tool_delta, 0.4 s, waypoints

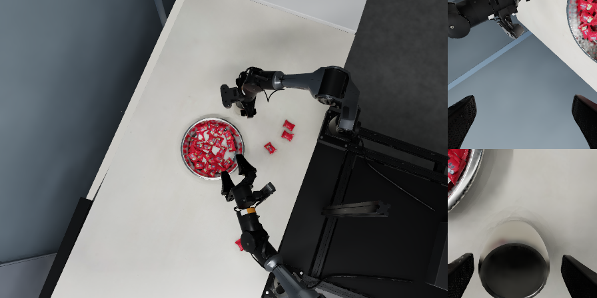R 78 1396 426, -10 99 -1, -15 -1 99, 89. L 33 1208 157, -32 27 91, -41 82 -39, 99. Camera 1463, 0 98 17, 100 0 0

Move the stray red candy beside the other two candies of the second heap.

R483451445500507548486 L500500500500500500501
